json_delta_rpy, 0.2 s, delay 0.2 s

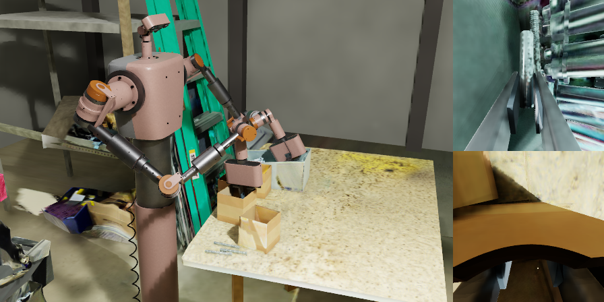R 456 -111 62, 11 4 -99, 98 -19 10, 26. L 578 274 51, 49 6 -87, -87 8 -49, 11. Camera 948 -1676 862, -32 88 -34, 94 34 0

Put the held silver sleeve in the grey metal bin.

{"right": {"position": {"x": 0.1, "y": 0.6, "z": 0.8}}, "left": {"position": {"x": 0.6, "y": -0.6, "z": 0.3}, "grip": 0.00}}
